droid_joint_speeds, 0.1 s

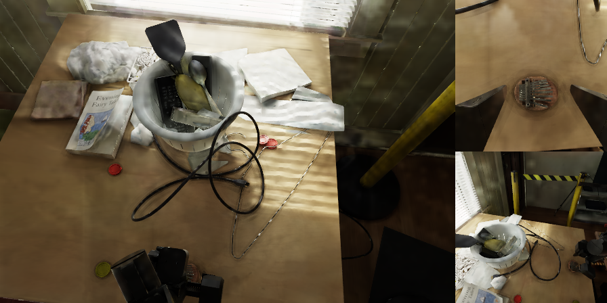R joints 35 81 27 -11 20 33, 257 109 44, 53 -4 -84, -4 -100 2, 85. Camera 152 2 765, 49 6 -87, 12 -99 0

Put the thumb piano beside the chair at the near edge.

[0.07, 0.18, -0.06, 0.19, 0.10, 0.11, 0.01]
